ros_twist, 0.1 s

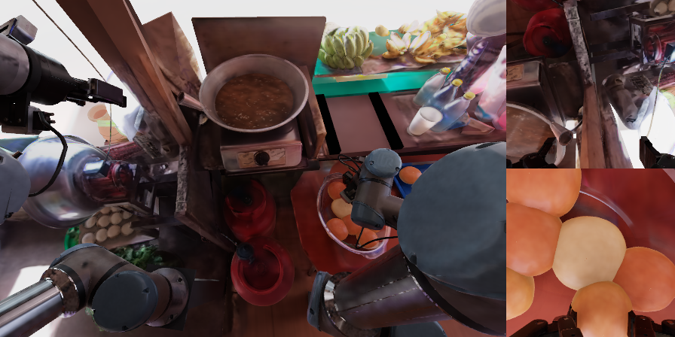R 396 -306 61, 11 -14 -98, 77 64 0, 48. L 374 371 513, 49 1 -87, -1 100 1, 87. Camera 73 2 843, 45 9 -89, 11 -99 -5

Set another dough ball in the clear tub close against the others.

right_twist: {linear: {x: 0.000, y: -0.001, z: -0.008}, angular: {x: 0.05, y: 0.01, z: -0.06}}
right_gripper: {position: 0.054}
left_twist: {linear: {x: 0.000, y: 0.000, z: 0.000}, angular: {x: 0.00, y: 0.00, z: 0.00}}
left_gripper: {position: 0.088}
